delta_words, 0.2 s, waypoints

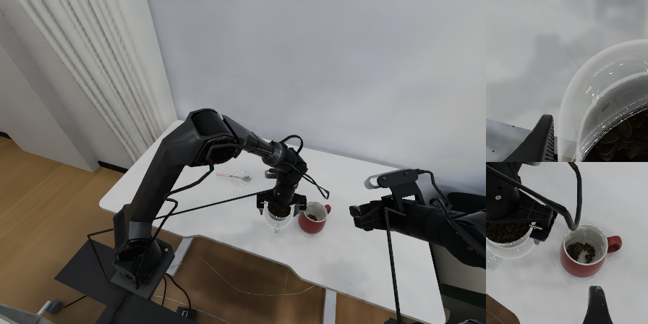R 281 447 281, -17 74 65, 97 0 25, 47. L 117 639 391, -4 100 -1, 100 4 -3, 97. Camera 756, 0 72 69, 100 0 0

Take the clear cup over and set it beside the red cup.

R left 24 down 19 away 13 ccw 4 close 1 L up 15 ccw 9 tipright 1 close 17
